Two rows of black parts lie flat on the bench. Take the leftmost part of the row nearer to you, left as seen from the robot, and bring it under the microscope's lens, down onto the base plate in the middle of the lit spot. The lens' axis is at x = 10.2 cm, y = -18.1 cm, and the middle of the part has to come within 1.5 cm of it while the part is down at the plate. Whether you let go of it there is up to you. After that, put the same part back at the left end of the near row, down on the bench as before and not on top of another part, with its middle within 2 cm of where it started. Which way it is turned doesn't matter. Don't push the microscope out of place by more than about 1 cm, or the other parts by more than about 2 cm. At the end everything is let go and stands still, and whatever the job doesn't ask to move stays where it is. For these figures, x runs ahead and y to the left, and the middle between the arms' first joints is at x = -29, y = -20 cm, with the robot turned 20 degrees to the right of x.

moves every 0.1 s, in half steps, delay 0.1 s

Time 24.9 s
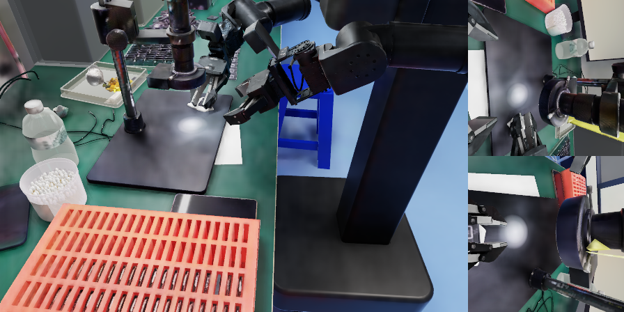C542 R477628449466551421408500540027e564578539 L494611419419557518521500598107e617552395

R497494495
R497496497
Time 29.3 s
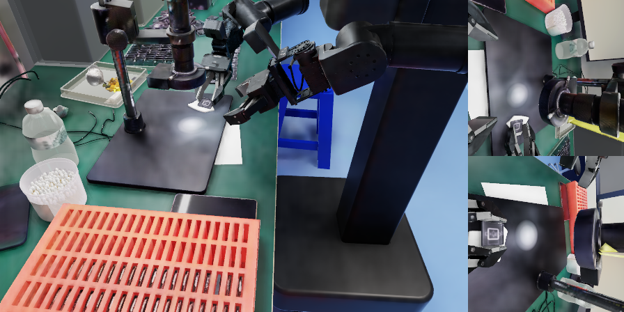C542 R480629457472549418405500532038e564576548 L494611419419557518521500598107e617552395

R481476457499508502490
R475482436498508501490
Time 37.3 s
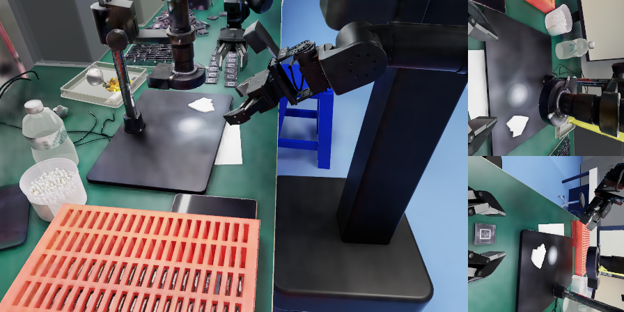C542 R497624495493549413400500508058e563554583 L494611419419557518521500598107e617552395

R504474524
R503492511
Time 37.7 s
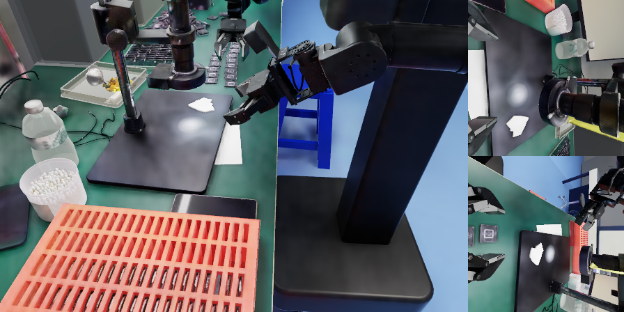C542 R497619499493550413400499507064e564549587 L494611419419557518521500598107e617552395

hold
hold
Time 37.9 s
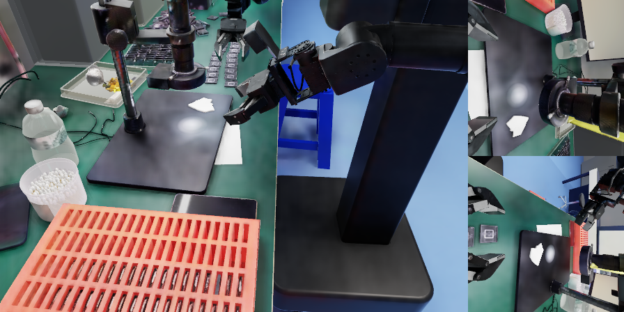C542 R497619499493550413400500508064e564549587 L494611419419557518521500598107e617552395

hold
hold
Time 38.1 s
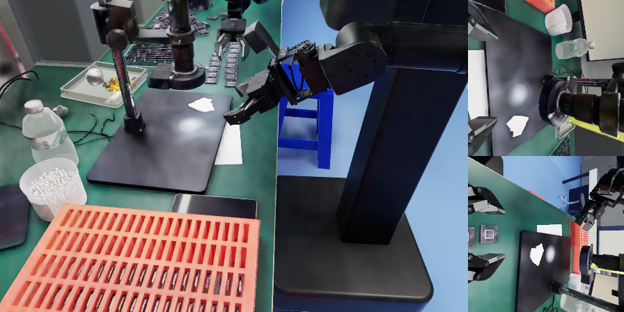C542 R498619499493550414400500508064e564549587 L494611419419557518521500598107e617552395

hold
hold
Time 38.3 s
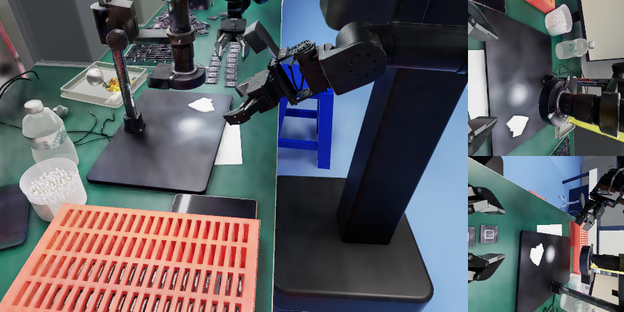C542 R498619499493550414400500508064e564549587 L494611419419557518521500598107e617552395

hold
hold
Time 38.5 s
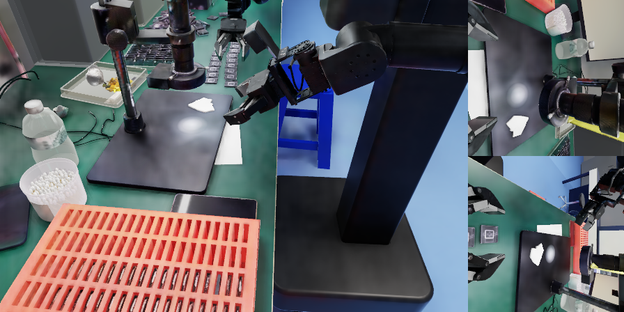C542 R498619499493550414400500508064e564549587 L494611419419557518521500598107e617552395

hold
hold
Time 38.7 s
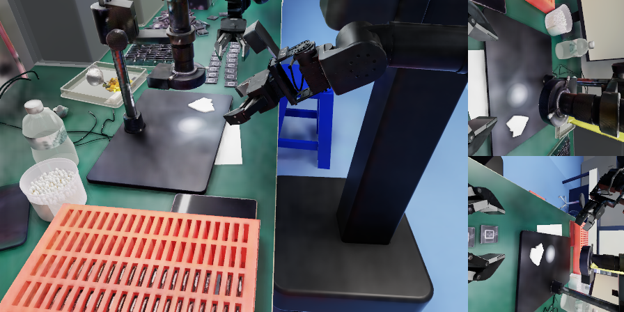C542 R498619499493550414400500508064e564549587 L494611419419557518521500598107e617552395

hold
hold
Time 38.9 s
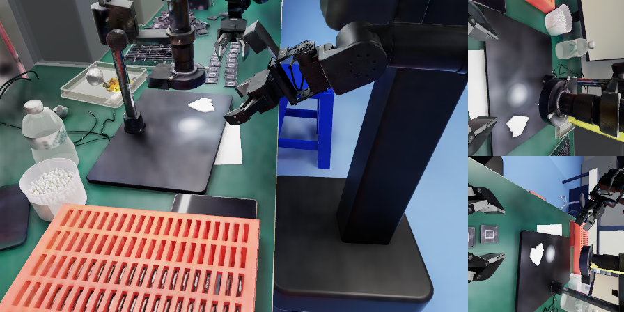C542 R498619499493550414400500508064e564549587 L494611419419557518521500598107e617552395

done
